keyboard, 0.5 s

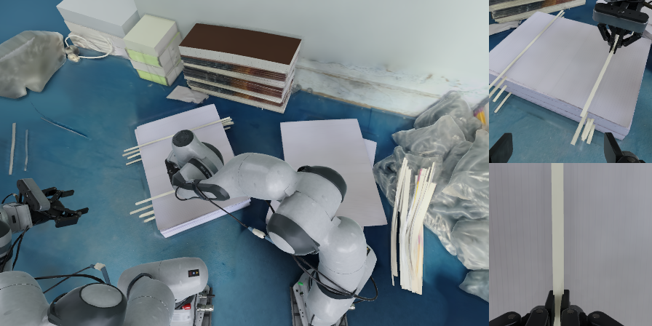R -198 1072 483, -1 100 2, -35 -2 94, 10. L -555 882 331, 50 69 52, 72 0 -69, 89. Camera 1237, 0 88 47, 100 1 0

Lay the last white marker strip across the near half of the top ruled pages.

R> w1 x10 L> x1
